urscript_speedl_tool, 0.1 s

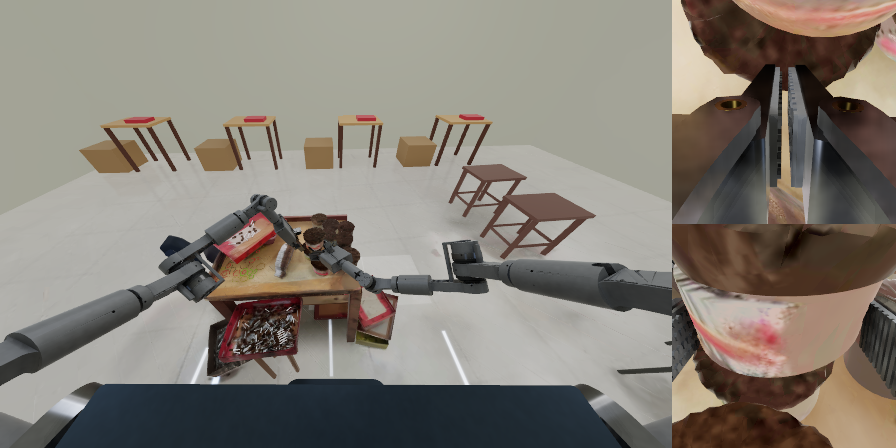R -85 647 593, -57 31 76, 80 0 60, 72. L -163 672 599, 34 93 15, 39 0 -92, 3. Base. Camera 745, 0 66 75, 100 0 0

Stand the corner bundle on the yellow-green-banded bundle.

speedl(in_tool([0.000, 0.000, 0.000, 0.02, 0.00, -0.02]), a=5) # right
rq_move(49) # right
speedl(in_tool([0.000, 0.000, 0.000, 0.00, 0.00, 0.00]), a=5) # left
rq_move(245) # left
set_base([0.000, 0.000, 0.00])
